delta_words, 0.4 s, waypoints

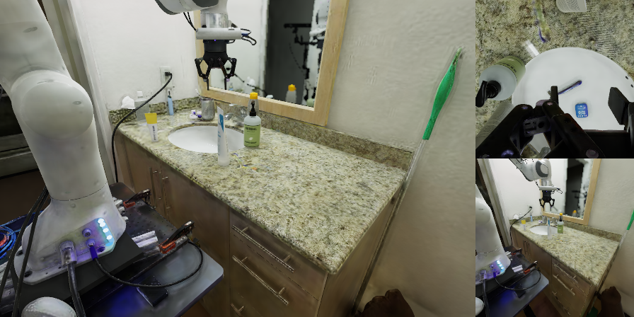R -73 137 849, 1 100 -3, -99 1 -12, 56. Camera 382, 0 44 90, 100 -1 0

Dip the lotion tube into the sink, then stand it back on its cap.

R right 9 up 34 near 59 tipaway 1 ccw 12 open 1
